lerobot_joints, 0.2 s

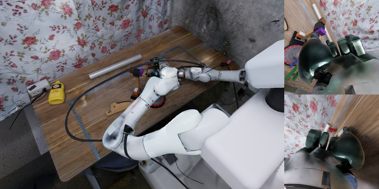R joints -45 -44 -41 -80 -136 -10 -12, 631 -212 17, 85 -22 -49, -27 -96 -3, 45, tips 39 -130 245, 40 -189 246, 37 -138 147, 59 -137 142, 72 -143 123. L joints 16 49 56 -144 84 -25 -64, 491 37 267, 74 43 -51, 51 -86 2, 38, tips -35 147 232, -33 196 230, -9 153 138, 12 156 132, 27 165 118. Camera -57 482 1002, 47 -35 -81, -59 -80 0
{"right_j1.pos": -45.4, "right_j2.pos": -44.1, "right_j3.pos": -41.1, "right_j4.pos": -80.4, "right_j5.pos": -136.5, "right_j6.pos": -9.9, "right_j7.pos": -11.8, "right_grip.pos": 47, "right_thumb_x.pos": 39.5, "right_thumb_y.pos": -129.9, "right_thumb_z.pos": 245.1, "right_index_x.pos": 40.4, "right_index_y.pos": -188.9, "right_index_z.pos": 246.3, "right_middle_x.pos": 36.8, "right_middle_y.pos": -137.6, "right_middle_z.pos": 146.5, "right_ring_x.pos": 59.1, "right_ring_y.pos": -137.0, "right_ring_z.pos": 141.9, "right_little_x.pos": 72.5, "right_little_y.pos": -143.1, "right_little_z.pos": 123.0, "left_j1.pos": 16.2, "left_j2.pos": 49.4, "left_j3.pos": 56.4, "left_j4.pos": -144.2, "left_j5.pos": 84.1, "left_j6.pos": -25.1, "left_j7.pos": -63.6, "left_grip.pos": 40, "left_thumb_x.pos": -35.1, "left_thumb_y.pos": 147.3, "left_thumb_z.pos": 231.9, "left_index_x.pos": -32.7, "left_index_y.pos": 196.1, "left_index_z.pos": 230.2, "left_middle_x.pos": -9.2, "left_middle_y.pos": 153.0, "left_middle_z.pos": 137.5, "left_ring_x.pos": 12.3, "left_ring_y.pos": 155.6, "left_ring_z.pos": 131.7, "left_little_x.pos": 26.6, "left_little_y.pos": 165.2, "left_little_z.pos": 118.3}

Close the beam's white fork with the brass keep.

{"right_j1.pos": -45.9, "right_j2.pos": -46.4, "right_j3.pos": -40.2, "right_j4.pos": -84.7, "right_j5.pos": -135.2, "right_j6.pos": -7.6, "right_j7.pos": -10.4, "right_grip.pos": 0, "right_thumb_x.pos": 39.4, "right_thumb_y.pos": -129.7, "right_thumb_z.pos": 245.1, "right_index_x.pos": 40.5, "right_index_y.pos": -188.6, "right_index_z.pos": 246.3, "right_middle_x.pos": 36.8, "right_middle_y.pos": -137.6, "right_middle_z.pos": 146.5, "right_ring_x.pos": 59.1, "right_ring_y.pos": -137.0, "right_ring_z.pos": 141.9, "right_little_x.pos": 72.5, "right_little_y.pos": -143.1, "right_little_z.pos": 123.0, "left_j1.pos": 16.2, "left_j2.pos": 49.4, "left_j3.pos": 56.4, "left_j4.pos": -144.2, "left_j5.pos": 84.1, "left_j6.pos": -25.1, "left_j7.pos": -63.6, "left_grip.pos": 43, "left_thumb_x.pos": -34.8, "left_thumb_y.pos": 148.1, "left_thumb_z.pos": 231.7, "left_index_x.pos": -32.5, "left_index_y.pos": 195.4, "left_index_z.pos": 230.0, "left_middle_x.pos": -9.2, "left_middle_y.pos": 153.0, "left_middle_z.pos": 137.5, "left_ring_x.pos": 12.3, "left_ring_y.pos": 155.7, "left_ring_z.pos": 131.5, "left_little_x.pos": 26.6, "left_little_y.pos": 165.2, "left_little_z.pos": 118.3}
